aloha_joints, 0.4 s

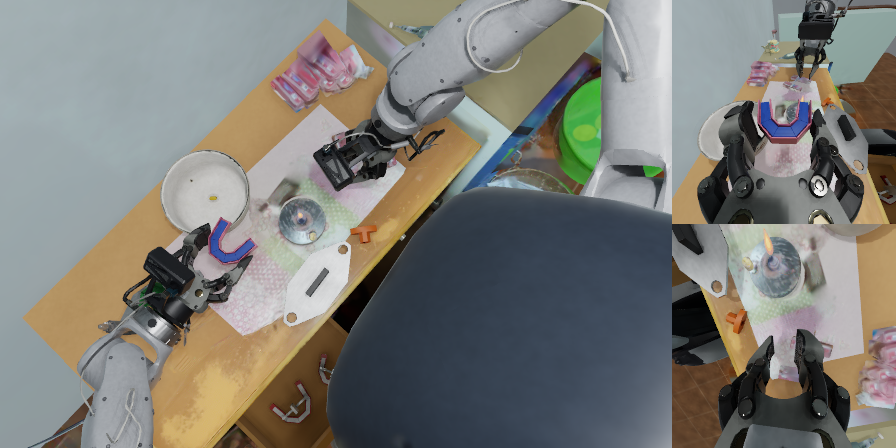R joints 43 -48 -83 -113 -11 -10 -3, 345 -213 177, 17 49 -86, 94 -35 -1, 29. L joints 25 -52 1 -70 54 -43 39, 417 18 253, 0 -99 -12, -100 0 -1, 70. Camera 198 25 1087, 12 -16 -98, -80 -59 0
[0.439, -0.914, 0.018, -1.223, 0.950, -0.743, 0.675, 0.58, 0.743, -0.833, -1.452, -1.975, -0.185, -0.183, -0.047, 0.24]

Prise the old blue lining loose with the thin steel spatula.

[0.418, -0.914, 0.050, -1.223, 0.941, -0.737, 0.682, 0.24, 0.742, -0.760, -1.470, -1.900, -0.184, -0.208, -0.008, 0.23]
